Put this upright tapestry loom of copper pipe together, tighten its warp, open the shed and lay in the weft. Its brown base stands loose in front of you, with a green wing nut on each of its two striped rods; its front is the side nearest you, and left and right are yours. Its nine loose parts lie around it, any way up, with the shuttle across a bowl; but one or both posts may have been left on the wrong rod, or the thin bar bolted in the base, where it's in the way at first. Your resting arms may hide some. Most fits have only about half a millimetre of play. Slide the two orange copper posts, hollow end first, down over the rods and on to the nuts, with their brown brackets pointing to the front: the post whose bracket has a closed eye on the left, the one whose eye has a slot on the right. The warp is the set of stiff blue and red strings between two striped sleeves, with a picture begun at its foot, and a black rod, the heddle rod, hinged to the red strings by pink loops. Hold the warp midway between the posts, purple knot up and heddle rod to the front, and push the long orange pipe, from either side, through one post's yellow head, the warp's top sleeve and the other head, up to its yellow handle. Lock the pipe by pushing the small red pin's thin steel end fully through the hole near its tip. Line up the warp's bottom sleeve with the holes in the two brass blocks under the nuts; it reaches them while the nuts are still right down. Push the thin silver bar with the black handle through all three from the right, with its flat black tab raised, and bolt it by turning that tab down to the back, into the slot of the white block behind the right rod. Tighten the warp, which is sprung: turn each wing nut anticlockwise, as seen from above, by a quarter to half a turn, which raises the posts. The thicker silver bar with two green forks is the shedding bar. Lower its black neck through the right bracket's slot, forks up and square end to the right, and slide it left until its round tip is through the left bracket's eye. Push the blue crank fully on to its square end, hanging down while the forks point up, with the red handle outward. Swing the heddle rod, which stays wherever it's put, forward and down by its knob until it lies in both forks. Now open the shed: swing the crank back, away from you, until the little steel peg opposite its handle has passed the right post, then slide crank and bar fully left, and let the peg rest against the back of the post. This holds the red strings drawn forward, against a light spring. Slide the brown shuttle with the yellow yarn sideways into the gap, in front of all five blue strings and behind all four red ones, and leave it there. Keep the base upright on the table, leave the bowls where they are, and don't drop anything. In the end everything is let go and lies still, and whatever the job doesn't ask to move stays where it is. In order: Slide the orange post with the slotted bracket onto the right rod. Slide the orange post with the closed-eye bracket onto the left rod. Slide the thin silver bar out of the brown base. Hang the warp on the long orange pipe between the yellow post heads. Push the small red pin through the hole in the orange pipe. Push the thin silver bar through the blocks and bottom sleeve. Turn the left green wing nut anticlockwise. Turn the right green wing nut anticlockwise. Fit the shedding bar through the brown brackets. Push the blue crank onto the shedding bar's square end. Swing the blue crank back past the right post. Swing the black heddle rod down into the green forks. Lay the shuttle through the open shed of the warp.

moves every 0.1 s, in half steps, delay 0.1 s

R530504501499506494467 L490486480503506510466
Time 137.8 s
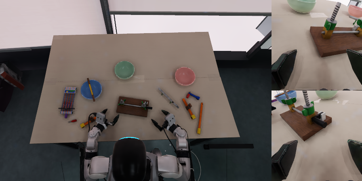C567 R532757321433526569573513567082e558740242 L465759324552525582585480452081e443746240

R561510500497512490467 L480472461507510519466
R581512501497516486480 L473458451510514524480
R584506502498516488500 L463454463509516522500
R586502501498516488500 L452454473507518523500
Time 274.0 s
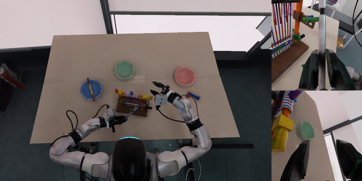C567 R519706342426526562518419556041e573706273 L488734308593526525531475408011e418702263

R548528536489536526500 L514502513545500517490
R547532534489536526500 L513502511545500517490
R547532530489536526500 L512502510545500517490
R548534527489536526500 L510502511546498519490
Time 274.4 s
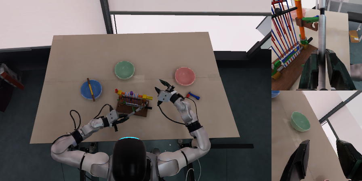C567 R528712349437521575542428555041e573710271 L490734311590528532533502406011e418703265

R550536524488536524500 L511500508545498517490
R549536520490536523500 L512500505545500517490
R549538517490536523500 L510500506543500518490
R549540513490538523500 L509500504543498518490
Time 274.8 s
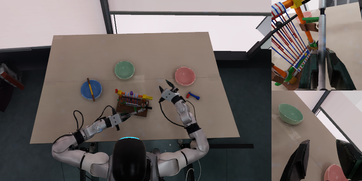C567 R536719353452519586564440549041e573714270 L492734313587528541533530410011e419705266

R550540510491538522500 L508502503543498518490
R550540506490538521500 L508500503543498518490
R548540502491536522500 L507498501543498518490
R550540501490538521500 L507498501543498518490
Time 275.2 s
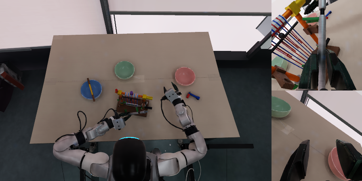C567 R546727355471520593581453535041e572719268 L493734315583525550530554422011e419707267

R549540499490538521500 L509496500543498518490
R550542497490538521500 L509494500543496518490
R550544492490538521500 L506490499543496518490
R550542492491538518500 L506488499545496517490e503524501
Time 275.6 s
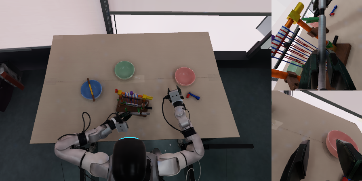C567 R554735354490524597593467518041e570723266 L494733316579521558525574438011e420709268

R549540490491538518500 L507486501545496517490e505526502
R550542488490538519500 L507478505547494516490
R549542486490538519500 L505470509549494517490
R548542484489538517500e480528497 L505474506546494519490
